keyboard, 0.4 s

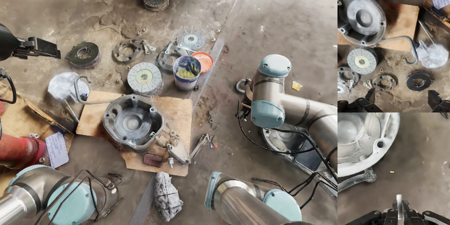R 305 682 251, 8 99 -11, -79 0 -61, 11. L -349 347 311, 1 88 48, -100 1 1, 88. Camera 744, -3 93 37, 100 3 0

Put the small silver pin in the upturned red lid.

R> a37 r19 w98 i1 q5 j1 x11
